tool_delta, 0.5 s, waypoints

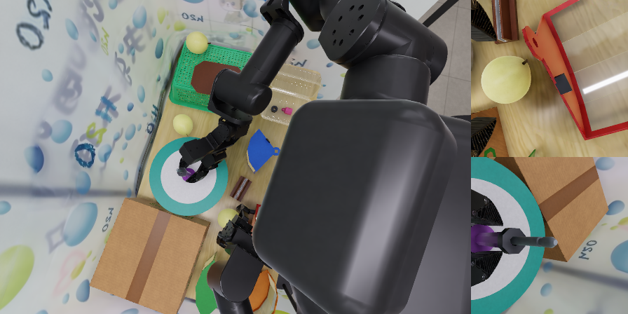R -152 773 70, -60 68 -41, -57 -1 82, 33. L -17 880 -87, -16 98 12, -58 1 -82, 92. Camera 973, 0 99 16, 100 0 0

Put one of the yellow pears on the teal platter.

R500501500500500500507 L500501521500500500501
